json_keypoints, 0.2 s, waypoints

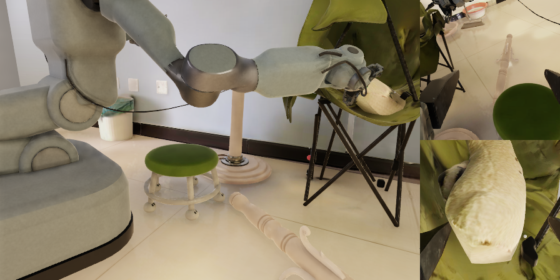R 688 -571 471, 95 15 -27, 31 -46 83, 96. L 366 100 583, -2 -96 -29, -97 8 -21, 84. Camera -324 -976 591, 62 72 -29, 76 -65 1
{"right": {"points": [573.6, -589.3, 503.0, 670.1, -544.5, 422.7, 705.6, -597.3, 519.4]}, "left": {"points": [367.9, 214.7, 617.5, 315.1, 104.0, 571.9, 416.6, 95.7, 593.6]}}

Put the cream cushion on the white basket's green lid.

{"right": {"points": [590.4, -587.7, 503.3, 686.6, -541.5, 423.3, 722.5, -596.6, 519.4]}, "left": {"points": [368.1, 215.1, 618.4, 315.7, 104.4, 572.8, 416.7, 96.2, 594.2]}}
